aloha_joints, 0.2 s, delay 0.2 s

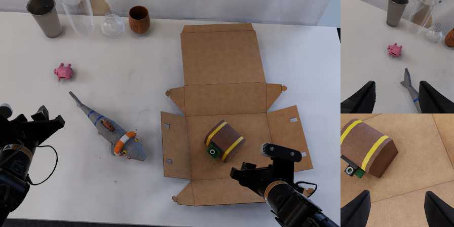R joints 32 56 -26 -29 37 69, 212 -209 127, 57 6 -82, -16 -97 -18, 55. L joints -16 48 -32 45 28 -72, 276 314 235, 83 18 -52, 33 -92 22, 45. Camera -3 3 857, 44 1 -90, 5 -100 2
[-0.281, 0.837, -0.555, 0.780, 0.495, -1.262, 0.46, 0.559, 0.971, -0.456, -0.500, 0.646, 1.213, 0.56]

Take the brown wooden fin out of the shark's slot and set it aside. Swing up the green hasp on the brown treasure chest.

[-0.336, 1.120, -0.833, 0.510, 0.703, -1.208, 0.44, 0.840, 1.349, -0.629, -0.792, 0.841, 1.918, 0.56]
